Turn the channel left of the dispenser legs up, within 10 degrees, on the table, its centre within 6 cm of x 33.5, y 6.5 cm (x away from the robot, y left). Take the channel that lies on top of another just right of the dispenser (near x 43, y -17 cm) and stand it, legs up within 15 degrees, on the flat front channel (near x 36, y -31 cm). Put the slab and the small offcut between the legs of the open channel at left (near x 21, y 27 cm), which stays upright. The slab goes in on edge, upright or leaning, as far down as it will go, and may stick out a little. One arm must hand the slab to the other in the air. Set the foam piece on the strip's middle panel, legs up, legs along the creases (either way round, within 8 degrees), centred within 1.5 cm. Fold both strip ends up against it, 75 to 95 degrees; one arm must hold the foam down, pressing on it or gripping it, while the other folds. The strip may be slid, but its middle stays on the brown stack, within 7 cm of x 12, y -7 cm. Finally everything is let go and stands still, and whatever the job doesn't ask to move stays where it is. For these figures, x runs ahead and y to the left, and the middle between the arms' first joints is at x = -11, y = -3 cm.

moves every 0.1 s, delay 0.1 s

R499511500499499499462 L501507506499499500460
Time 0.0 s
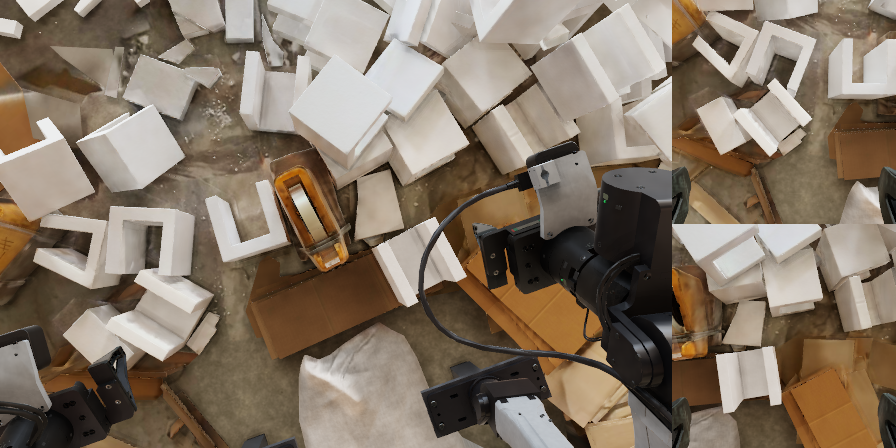C585 R553635263484588545594500534098 L427637218484589542594501534098

R498522500499498499462 L503515512498498500460
R497535497497497498479 L506525520497497499476
R496537496498496498500 L506531526496496499500
R496533497500496498500 L504531527496495500500
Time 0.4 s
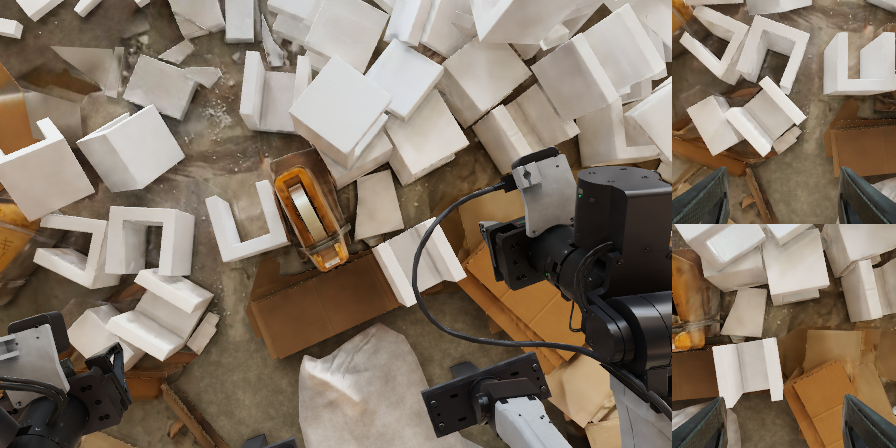C585 R552647262484591539594502535061 L431644222487591539595500532056

R496532498501496498500 L504531528497495500500
R496532499501495498500 L505531528497496500500
R496534499500495497500 L506532529497496500500
R497523501501496498500 L503523523498496500500
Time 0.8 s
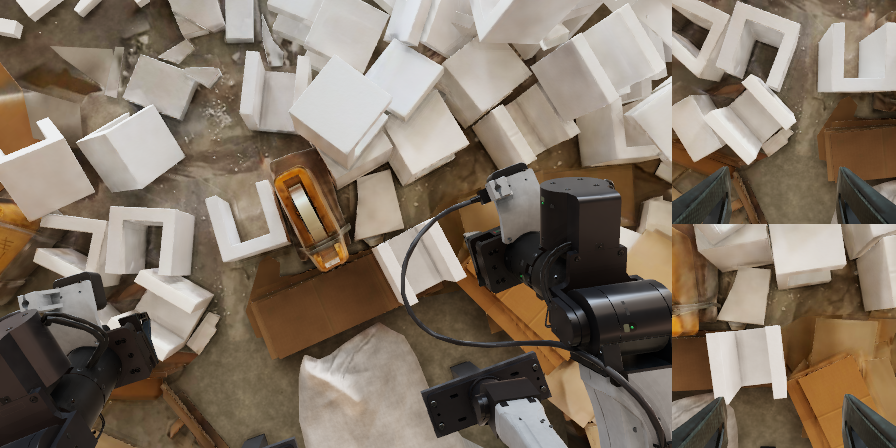C585 R551660260484593534593502538061 L434655230488594533595501532056

R496524500501496498500 L503524522498496500500
R497527500501496498500 L504525523498496501500
R496536497499496497500 L508532526496497500500
R497526498500496497500 L506527521496498500500
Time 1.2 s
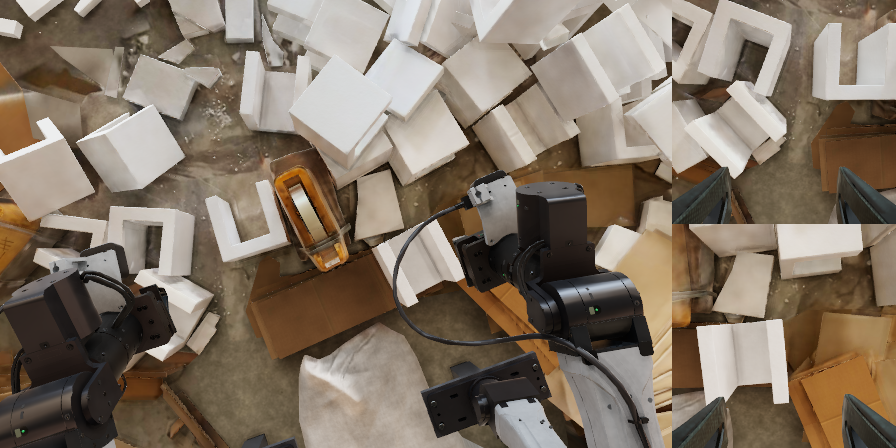C585 R550671259485594530591502540061 L437663237489595529595501532056

R497525501501496498500 L505527520496497500500
R498528502501496498500 L506528521497497500500
R498538500499496498500 L509533524496497500500
R498529500499497498500 L507528519496498500500
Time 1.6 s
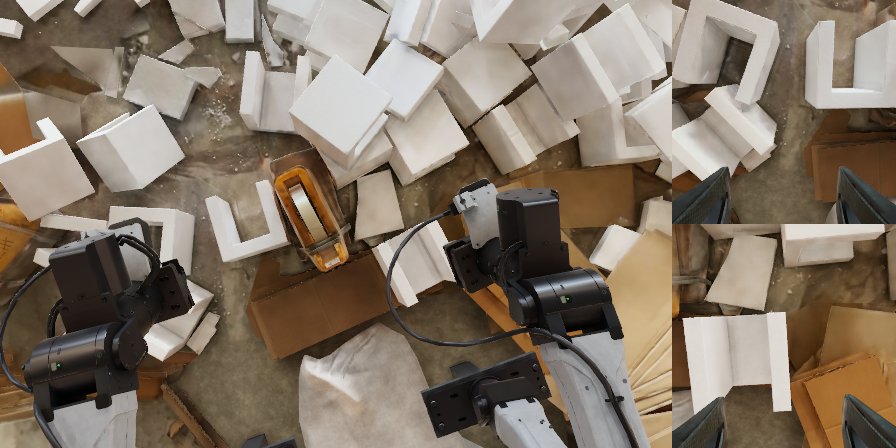C585 R550681257485595528590502543061 L440672244491597524595501531056

R497529502499497498500 L505528519496497500500
R497529503500497498500 L506527520496497500500
R498537501499497498500 L508531525495498500500
R499529500499497498500 L506523522497498500500
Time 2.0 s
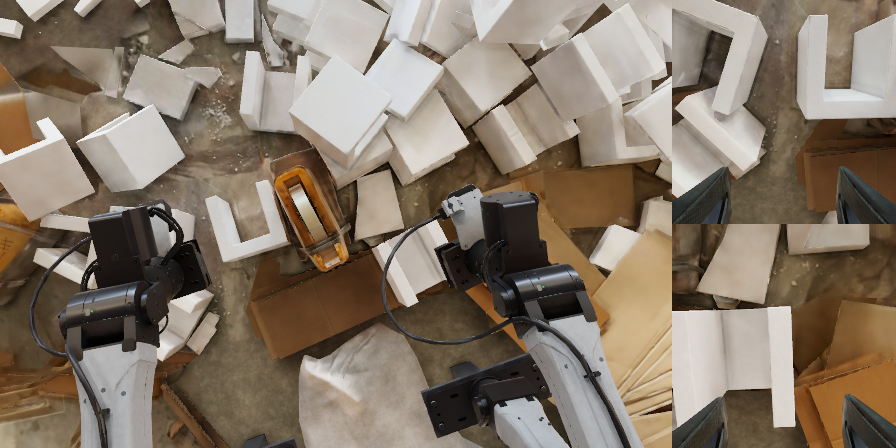C585 R549692257486596525590502544061 L443683249493598518595501531056

R499522501500497498500 L504523521497498501500
R499518502500498498500 L504524521496498500500
R499522499499498498500 L506530525495498500500
R500519497498498498500 L505526518495499500500
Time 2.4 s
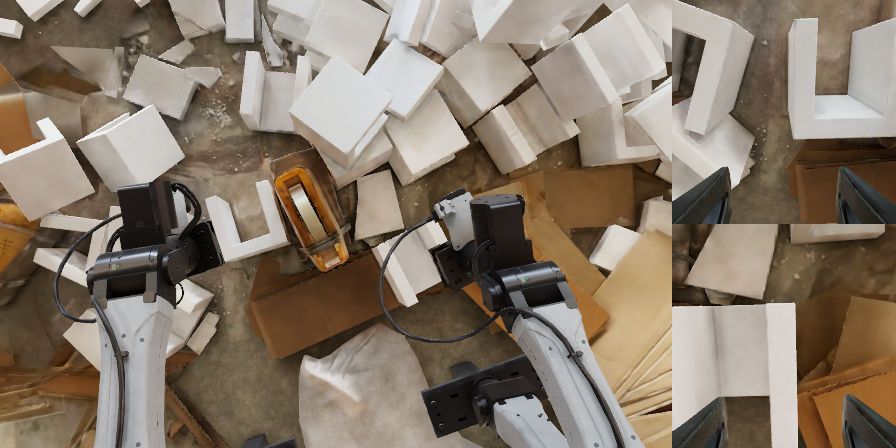C585 R549699257487596523589501545061 L445692256494599513595501531056

R500511498 L503527513494499500500
R500503500 L501525512494498499500
L501526514494498499500
R500502497 L502527509492499499500
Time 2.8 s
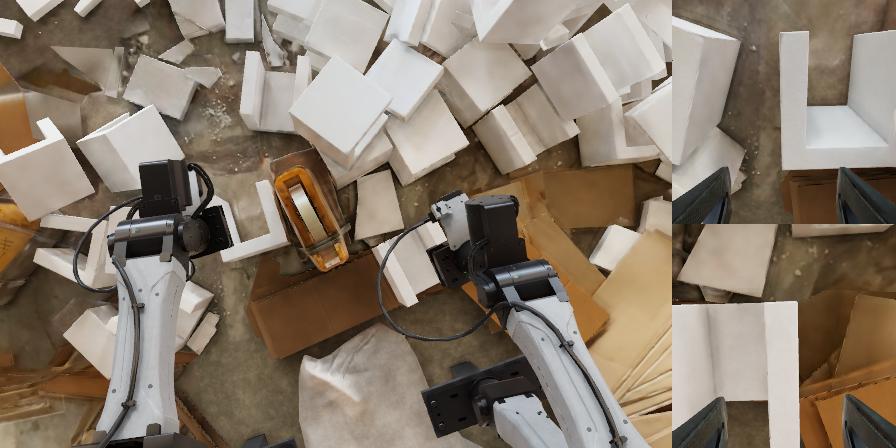C585 R549701257487596524589501545061 L446701261495600508595502531056

R501502496 L503518504494499499500
R501502496 L502513503495499499500
R501502497 L502510501495499499500
R501502497 L502512501495499499500
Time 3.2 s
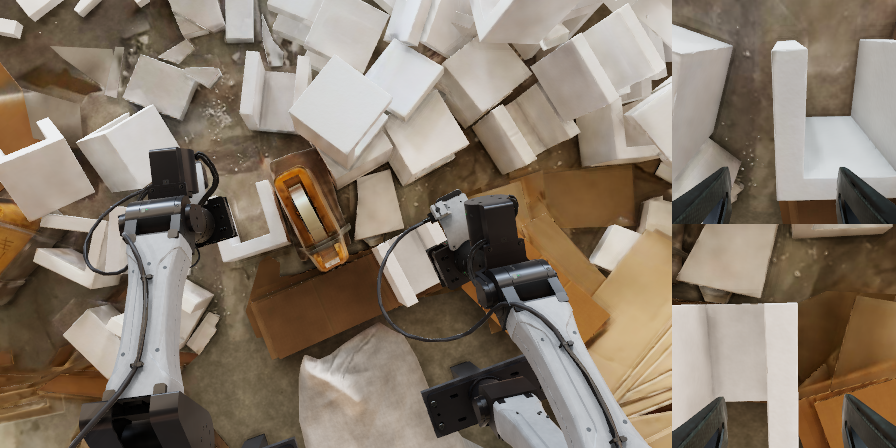C585 R549701257487596524589500546061 L446706264496600505595503530056

R501502497 L502514498494499499500
R500501497 L502513496494499499500
R500501498 L502511498494499499500
L502510498495499499500
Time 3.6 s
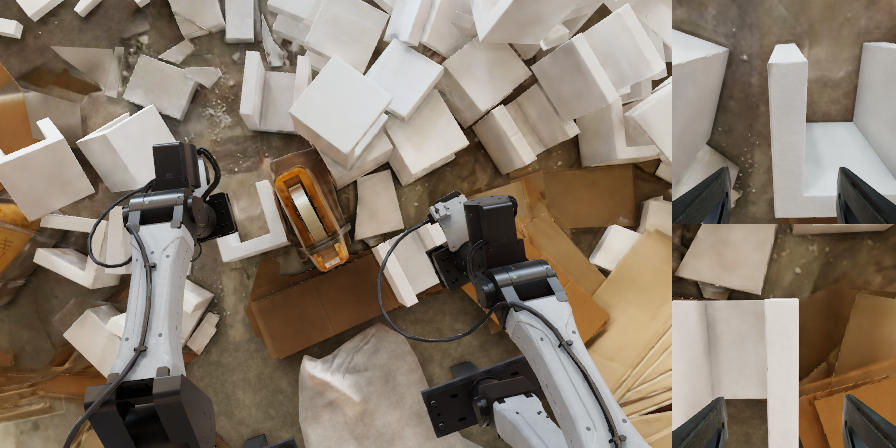C585 R549702256488597523588500547061 L446710265496600502595503530056

L502510498495499499500
L502508495495499499500
L502506495495499499500
L502503495496499499500
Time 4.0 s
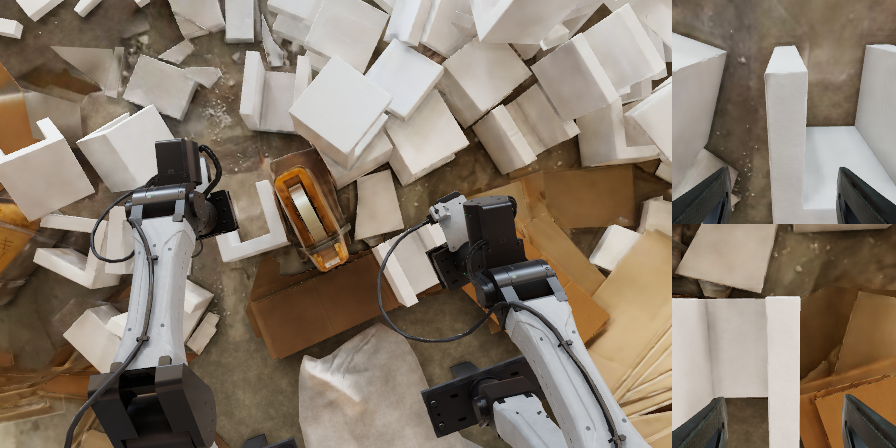C585 R549702256488597522588501547061 L446712266496600501595503530055

L502502495496499499500
L502502495496499499500
L502503495496499499500
L502503495497499500500
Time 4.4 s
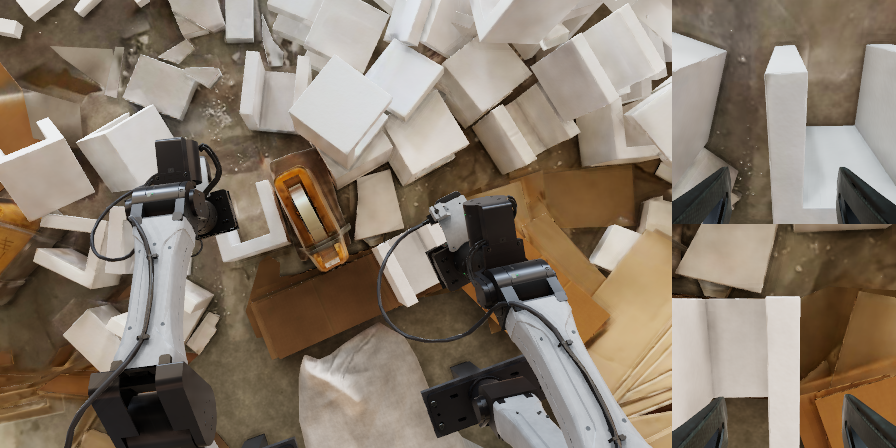C585 R549702256488597522588501547061 L446712266496600500595503530055

L502503495
L502501497
L501501498
L501501498
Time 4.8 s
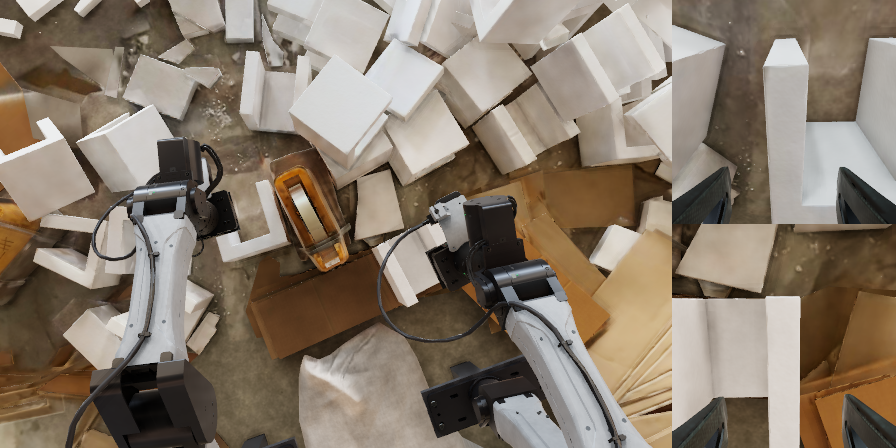C585 R549702256488597522588501547061 L446712265497600498595504531055

hold
hold
hold
R500510502 L502509487493500497500
R500521504502500501500 L504516476486500495500
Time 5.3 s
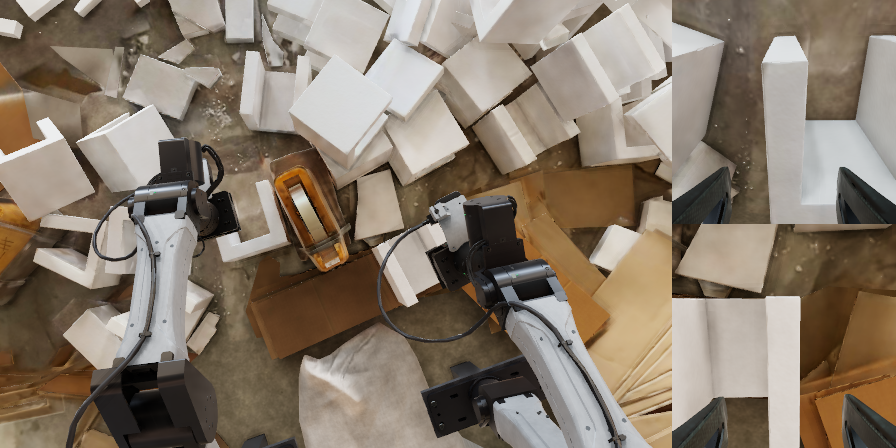C585 R549702256488597522588501547061 L446712264497600497595504531055

R500532503 L504526476479500493500
R500534504 L503532482475500492500
R499527509504500501500 L501529493479500493500
R498520512505500501500 L499524494483500494500
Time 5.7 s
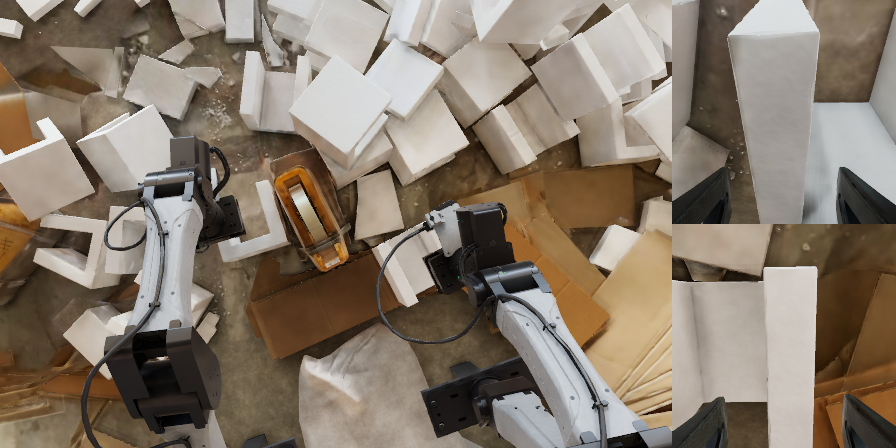C585 R550714253489598518588502547061 L448724261503597477595504530055

R498515513505500501500 L498517493487500496500
R499515510504500501500 L496513497491500497500
R500509507504500501500 L496507496494500497500
R500504506503500500500 L496501495496500498500
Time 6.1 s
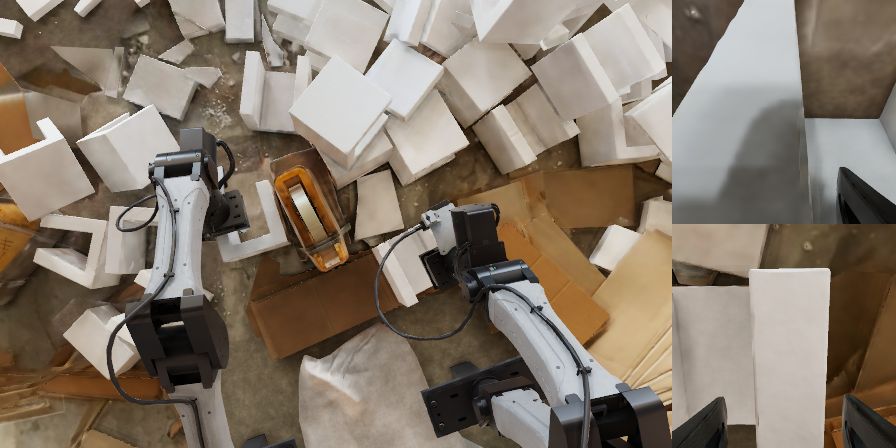C585 R549720254488597519588501547061 L449731262505595469595505530055

R500499507503500500460 L496497493497500498460
R500498507503500500460 L496496495498500498460
R500498505502500501460 L496496496499500498464
R500498505502500501478 L496497497499500498479
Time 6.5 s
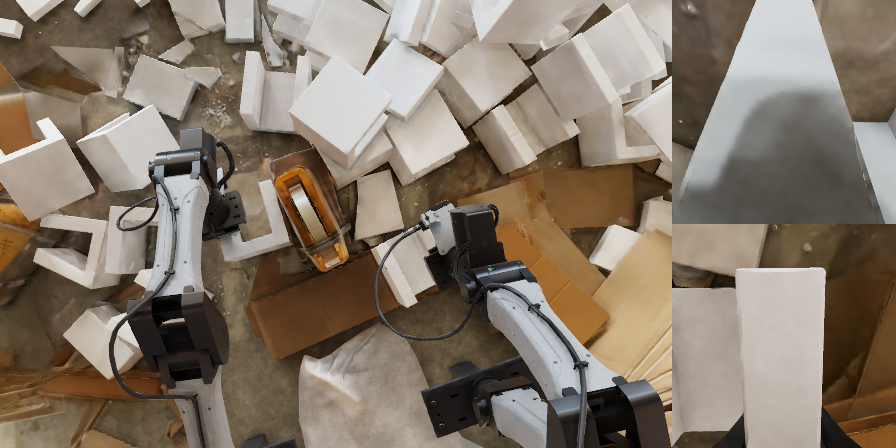C585 R549720255488597520588501547020 L448731261506594467595505531019

R499498504502500501481 L497497497499500499481
R499499503502500500482 L497497497499500499482
R500499503501500500482 L498497497499500500482
R500499502 L498497498
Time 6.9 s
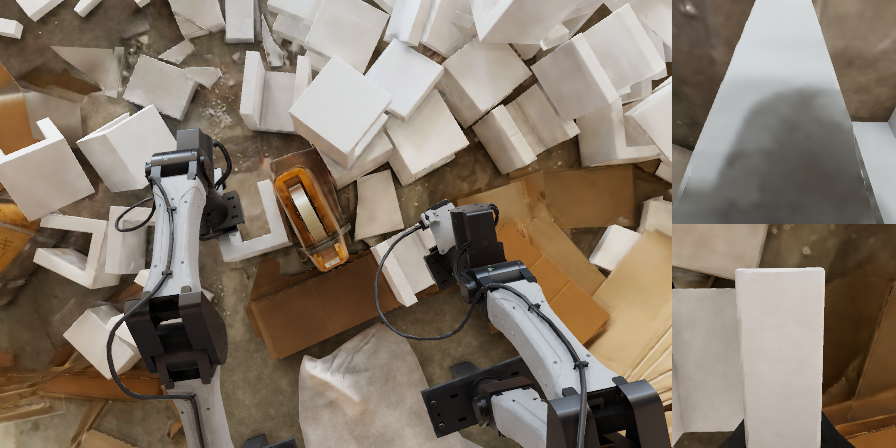C585 R549720255488597521588501547018 L448731261508594467595503531019

R499486497500502500490 L490485503505500502490
R498472491499504500490 L482472508511501504490
R487471483500506500490 L479467512519500507490
R475475476500507501490 L478463522526500509490
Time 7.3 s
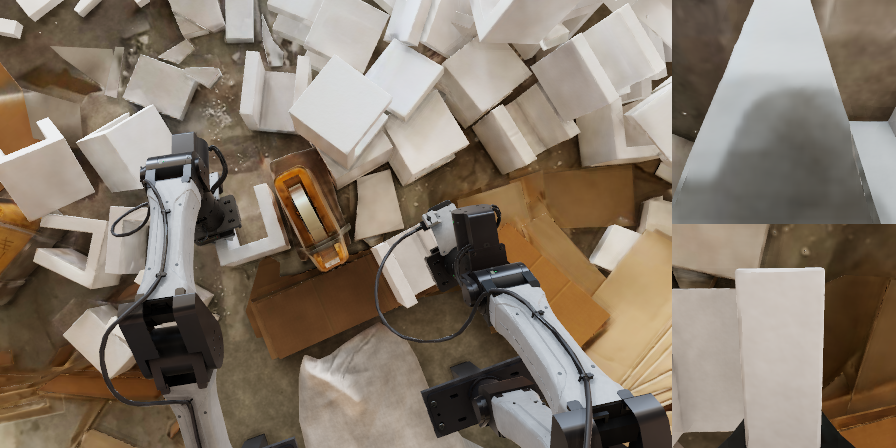C585 R548715255488596524589500545018 L445728258508594468595503532019

R477488476498507500490 L483470526526501509490
R479498471496509500490 L486475531527501510490
R479502470496510499490 L486481528527501510490
R480502472497509499490 L487483524524501509490
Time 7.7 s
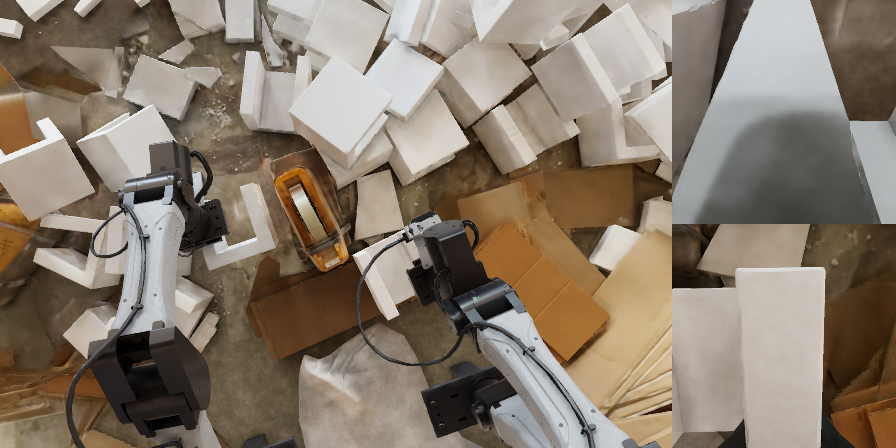C585 R538712248487596524590501544018 L442721258502599484595503533019

R477501475498508500490 L488480528527500509490
R476501477499509500490 L488479532529500510490
R478502479499508499490 L490481530527500509490
R476503479499507499490 L491481532528500510490
